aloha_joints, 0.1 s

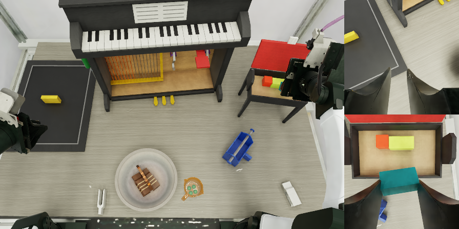R joints -16 84 82 -41 -5 -5, 383 -399 239, 72 -11 -68, -15 -99 0, 51. L joints 16 49 55 -43 34 23, 258 289 247, 79 -36 -50, -41 -91 0, 26. Camera 12 -44 826, 43 -2 -90, 0 -100 2
[0.272, 0.856, 0.962, -0.742, 0.595, 0.393, 0.30, -0.272, 1.462, 1.423, -0.710, -0.088, -0.088, 0.59]

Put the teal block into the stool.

[0.272, 0.856, 0.962, -0.742, 0.595, 0.393, 0.30, -0.264, 1.514, 1.386, -0.614, -0.082, -0.083, 0.35]
